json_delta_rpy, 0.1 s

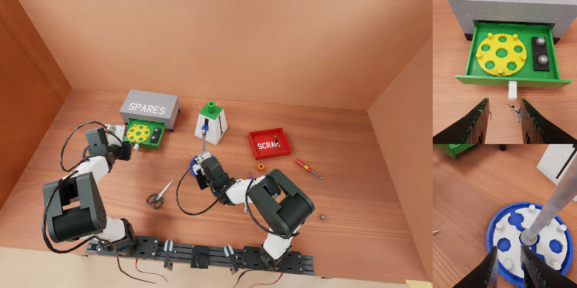R 305 28 66, 63 46 -63, 59 -81 0, 23. L 359 339 117, 75 -4 -66, -5 -100 0, 30. Camera -132 -47 920, 55 3 -83, 9 -100 2

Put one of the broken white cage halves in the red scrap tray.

{"right": {"position": {"x": -0.4, "y": 0.2, "z": -6.3}, "rotation": {"roll": -0.1, "pitch": 0.2, "yaw": 0.0}, "grip": 0.24}}
